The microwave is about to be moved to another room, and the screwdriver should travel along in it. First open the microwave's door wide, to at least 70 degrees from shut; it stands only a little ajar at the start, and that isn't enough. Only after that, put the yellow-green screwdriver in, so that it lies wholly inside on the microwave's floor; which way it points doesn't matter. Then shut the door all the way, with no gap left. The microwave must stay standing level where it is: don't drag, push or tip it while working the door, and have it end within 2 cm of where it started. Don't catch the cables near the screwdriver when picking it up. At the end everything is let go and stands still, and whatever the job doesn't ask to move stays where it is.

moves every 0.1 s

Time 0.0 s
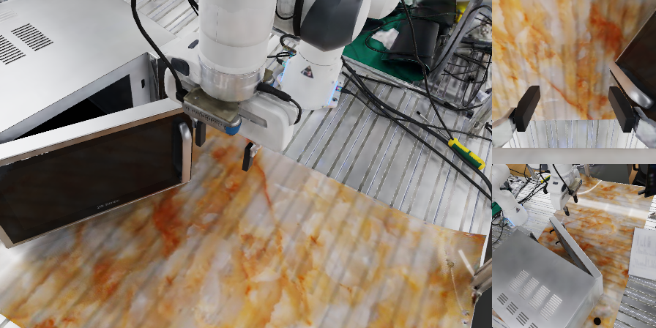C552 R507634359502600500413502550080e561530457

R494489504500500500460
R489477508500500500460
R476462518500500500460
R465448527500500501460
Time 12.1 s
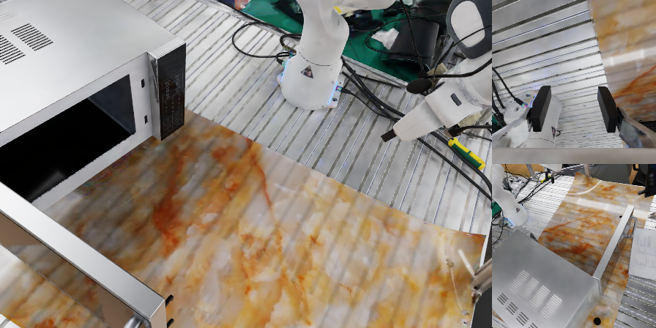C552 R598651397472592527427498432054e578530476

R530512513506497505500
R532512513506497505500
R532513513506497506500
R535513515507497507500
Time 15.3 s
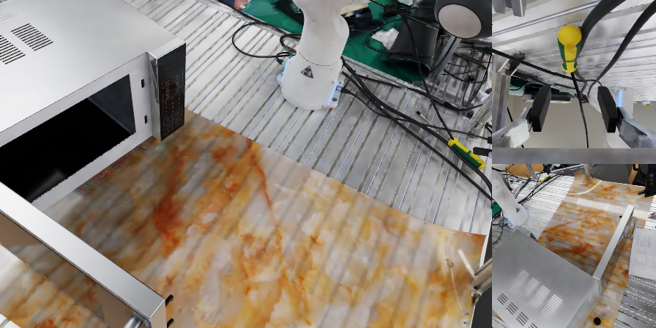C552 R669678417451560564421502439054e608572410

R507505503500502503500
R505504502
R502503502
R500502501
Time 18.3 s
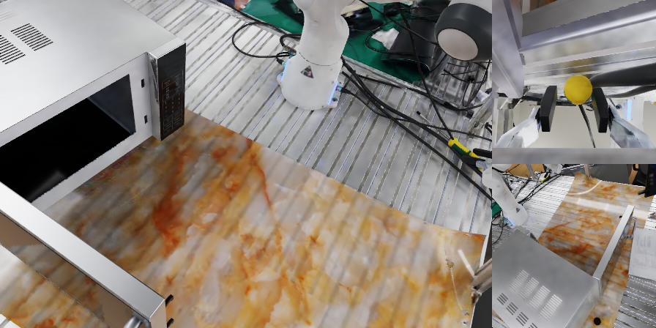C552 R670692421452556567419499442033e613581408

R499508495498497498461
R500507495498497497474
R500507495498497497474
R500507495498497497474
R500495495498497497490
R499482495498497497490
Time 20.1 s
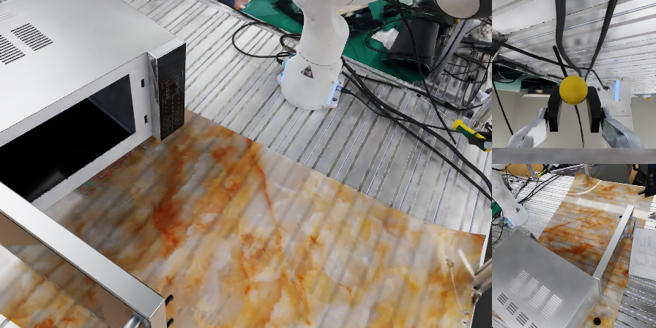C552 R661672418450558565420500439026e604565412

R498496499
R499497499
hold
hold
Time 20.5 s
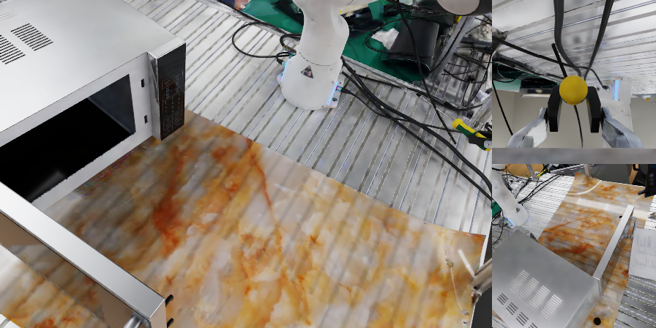C552 R661672418451558565421500439026e603564413

hold
hold
hold
hold
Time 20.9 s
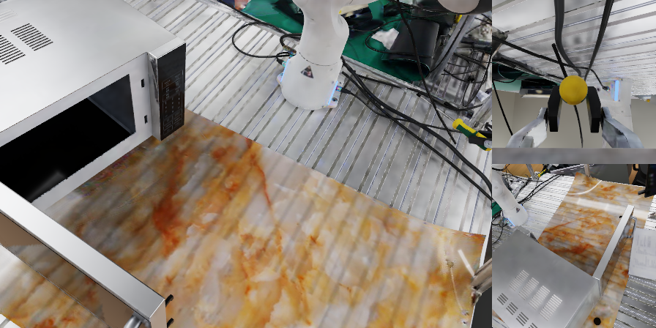C552 R661671418451559564420500439026e603563413

hold
hold
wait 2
R486495498500494500490
R472489496500489500490
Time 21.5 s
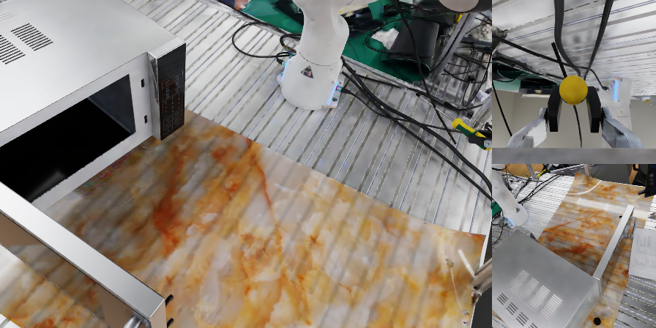C552 R660671418451559564421501438026e602562414

R469487495500488501490
R459483492498484502490
R454481489498481502490
R451481488497479502490
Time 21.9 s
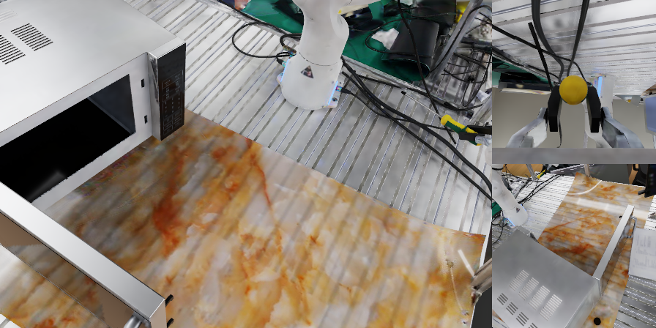C552 R652668418445559559428503430026e600558416

R449481487497479502490
R447482486497479502490
R446483485497480502490
R458486487498484502490
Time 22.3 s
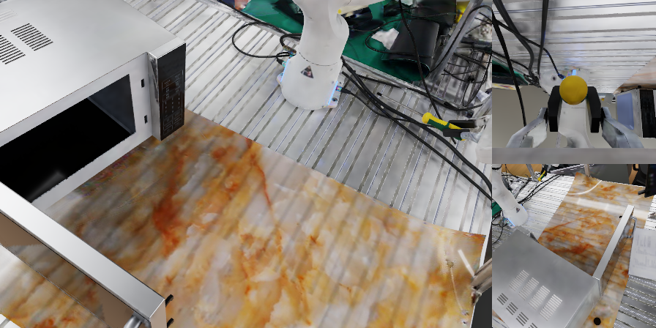C552 R636663415434559547443503418026e595550422

R459489485497485502490
R458491482497484501490
R454493479497483501490
R463494482497486500490
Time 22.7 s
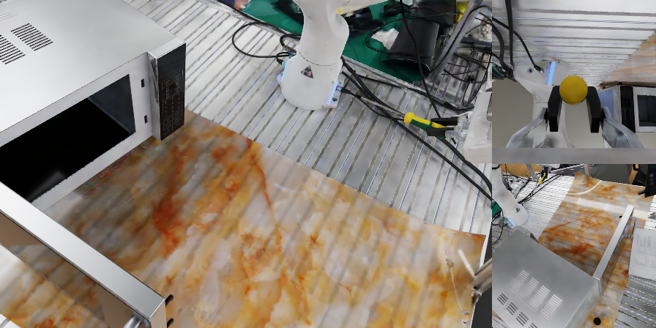C552 R624661412428558539454503411026e591545428

R462494481497486500490
R461494479497485500490
R456494477496484500490
R465494480496487500490
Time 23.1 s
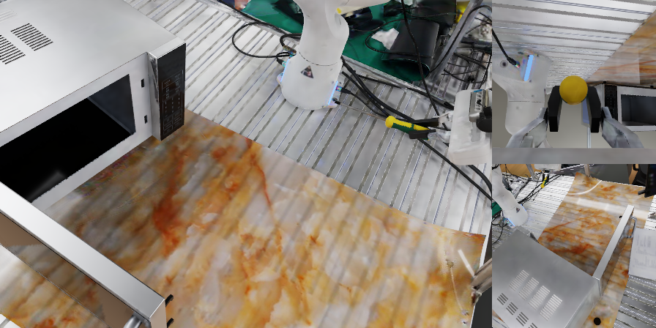C552 R612661409425558532463503407026e588541433

R464493480496487500490
R463492478497485500490
R458492475497484500490
R467492478497486500490
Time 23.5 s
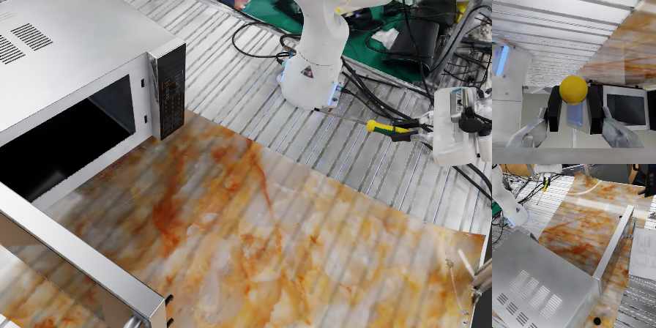C552 R602661406422558525472503404026e585537439

R465492478496487500490
R463492476496487500490
R459492473497487500490
R467491476497489500490
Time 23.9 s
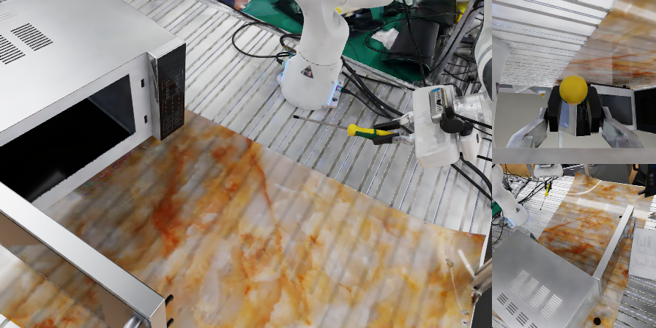C552 R591661403421558518480503402026e583534445

R466491474497490500490
R465491472497490500490
R461492470497490500490
R469492474497492500490
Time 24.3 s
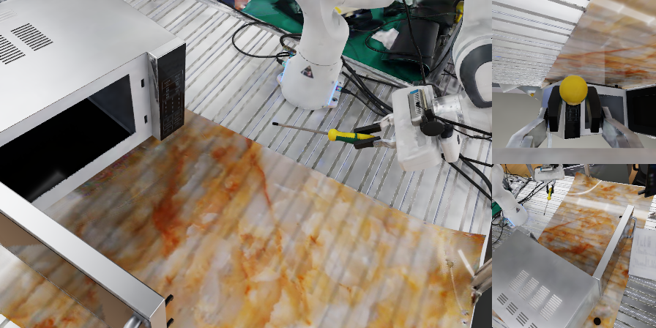C552 R578661398420559513486503401026e580532451

R468492474497493500490
R466492472497493500490
R462493469497493501490
R469492472497494501490
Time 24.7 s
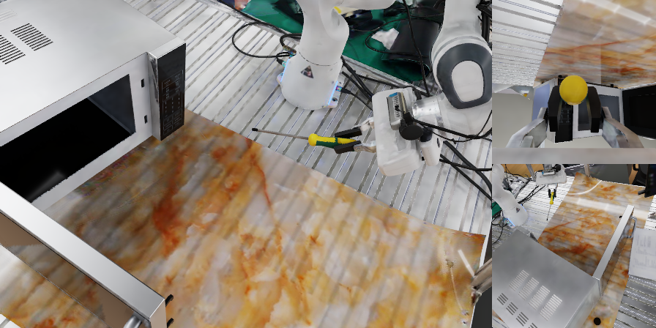C552 R568662395420559511488502401026e578532453

R469493472498495501490
R468494469498496501490
R463494466498497501490
R470494470498497500490
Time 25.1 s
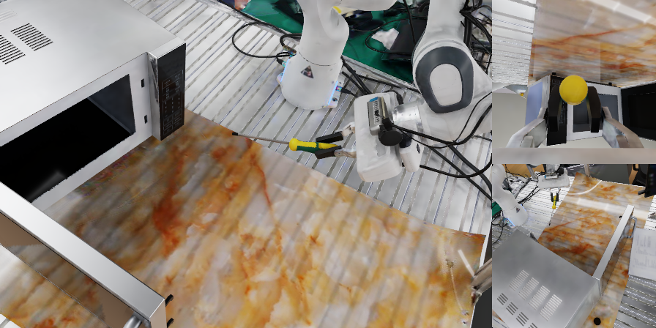C552 R556662390420559511487502401026e576531452

R468496469498498500490
R467497468498499501490
R462498465498499501490
R471498467
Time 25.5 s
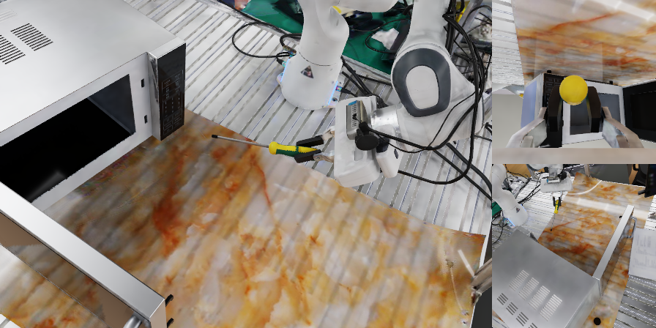C552 R547662386421559513485501401026e574531451

R469500465499500501490
R468502461499501501490
R463504458499501502490
R469505461
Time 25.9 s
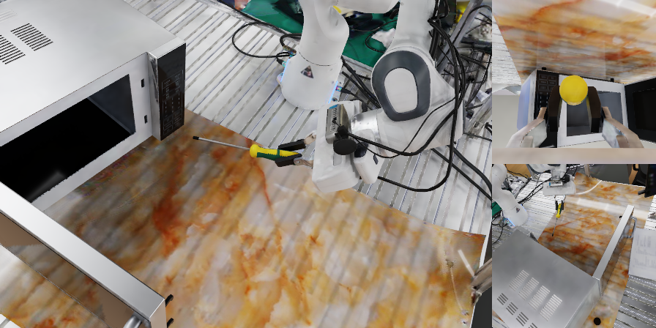C552 R535661382421560515481500402026e570532449

R467507460500501501490
R465507459500501501490
R460506457500502501490
R466506461
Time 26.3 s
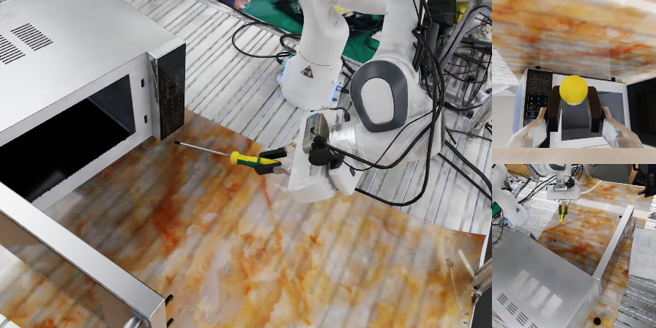C552 R527662378422560518477500403026e567533444

R463506460500501502490
R461507459500501502490
R457507457500501502490
R463506461
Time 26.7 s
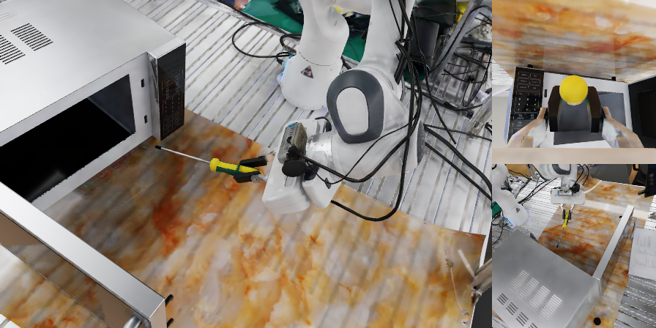C552 R517663372423561522473500404026e563535439

R460507462500501503490
R458507462500501503490
R453507461500502503490
R460507464
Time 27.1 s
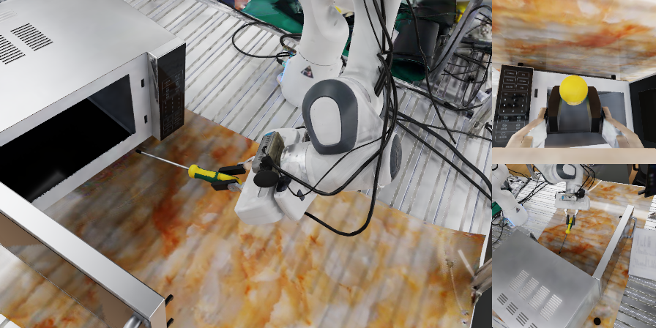C552 R505664367425561526468500405026e558538433

R457507468501501503490
R454508471501502503490
R448508473501502504490
R455507474501501504490
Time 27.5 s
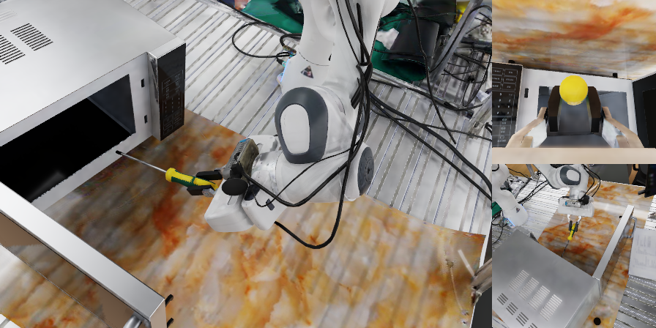C552 R494665365426561530463501407026e554541429

R453507479501502504490
R452507484501502504490
R447506487501503504490
R455506487501501504490
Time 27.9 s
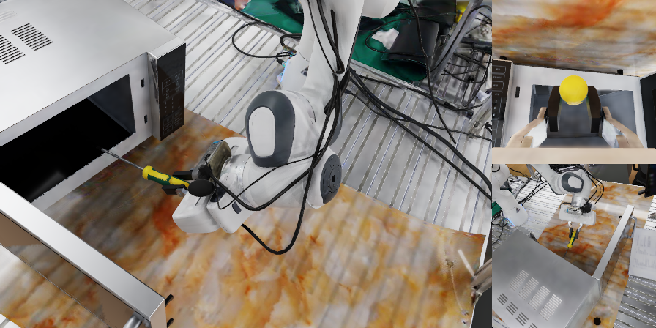C552 R483666365428560534458501409026e549544426

R453506489501501504490
R452506492501502504490
R448506495501503505490
R455505493501501504490
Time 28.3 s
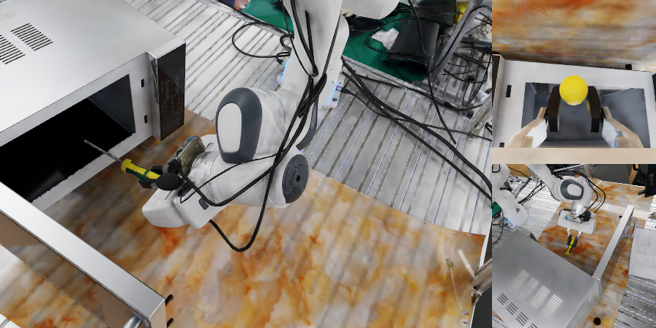C552 R472667369430560539452501412026e545546425

R453506493501501504490
R451506494502502505490
R446506496502502505490
R453505494502501505490
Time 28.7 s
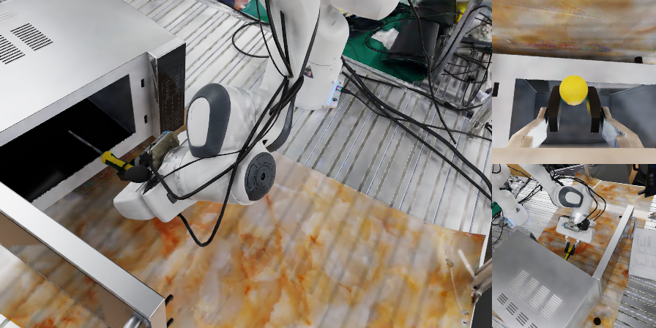C552 R462667372432560542448501415026e542547424

R451506495502501505490
R449506496502502505490
R445506498502502505490
R454506495502501504490
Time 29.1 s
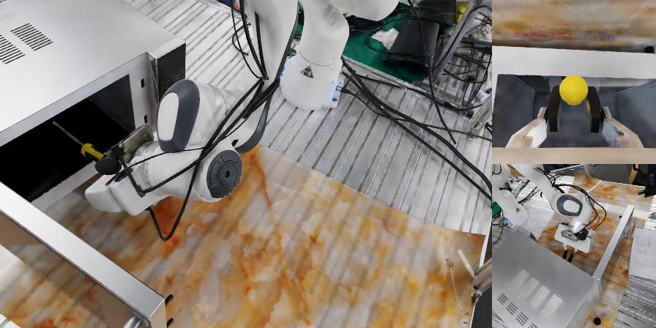C552 R450668376434559546443500418026e537550423

R454507498503500504490
R453507501503500504490
R456506501503500504490
R453506504502500504490
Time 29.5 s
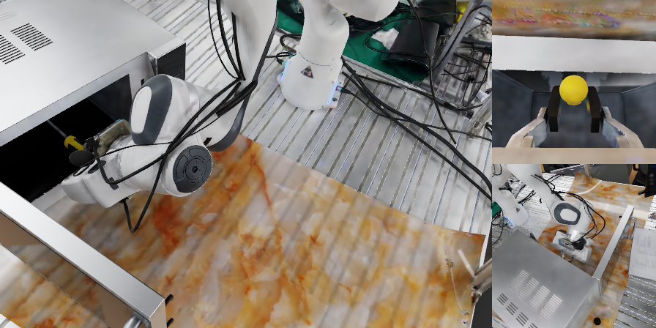C552 R442669380436559549440501420026e533553423

R453506505502499504490
R456506504502499504490
R460507502503498504490
R465509499503498505490
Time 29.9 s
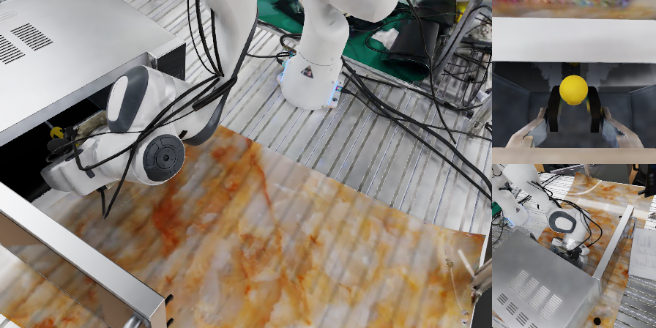C552 R432670387438560550437500422026e529555424

R469510496503497505490
R472510494503497505490
R475508493503497504490
R477508491503497504490
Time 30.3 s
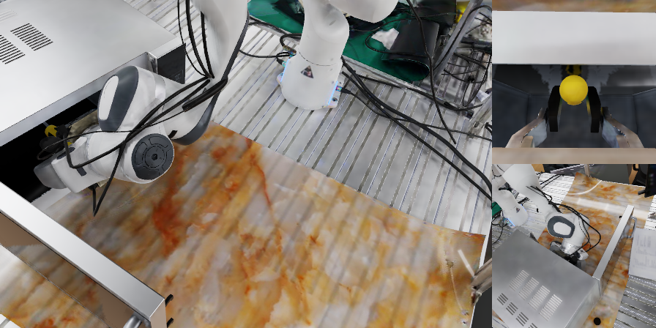C552 R429673389438560551436500423026e527556423

R479509490503496505490
R480511489503496505490
R481512489503496505490
R482511489503497504490
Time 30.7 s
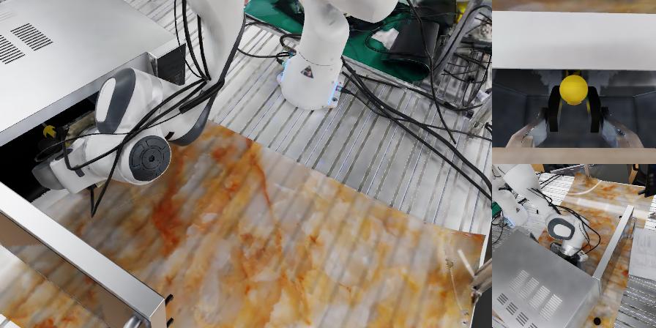C552 R427674390438559551437501423026e526557423

R483510488502497504490
R484509488502497504490
R485508489502497504490
R485507489502497504490
R485507489502497504490
R485507489502497504490
R485507489502497504490
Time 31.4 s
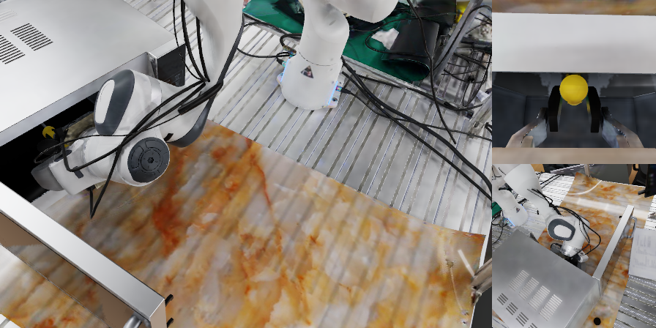C552 R427675389438559551437501422026e526558422

R485507489502497504490
R486507489502497504490
R490505491501498504490
R494503493
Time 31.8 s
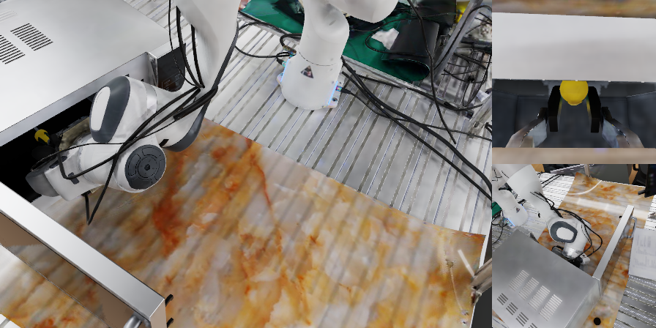C552 R423676388435557551439501421026e524561421

R498503496
R500503497
R501503498
R501503498
R501503498500500501540
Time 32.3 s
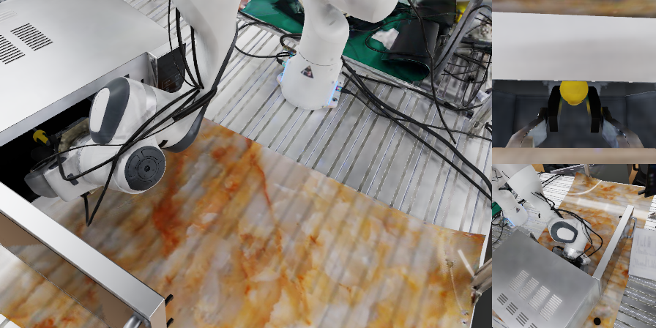C552 R423676387435557551439501421030e524561421

R501503498500500501540
R501502498500500501534
R500499498499501502514
R500498498
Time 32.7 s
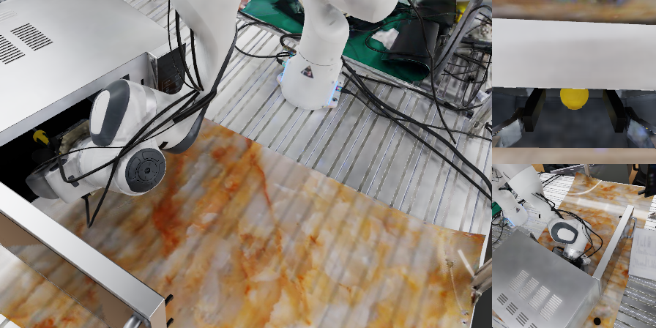C552 R423677387435557551439501421067e524562420

R501498498
R501498498
R501498498
R509490492
R517482485
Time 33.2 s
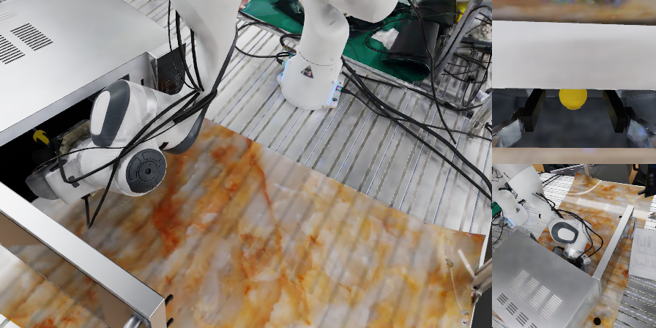C552 R423677386434556550439500420067e525561420

R530468475
R542455470
R552445466498502499500
R558440465495503497500
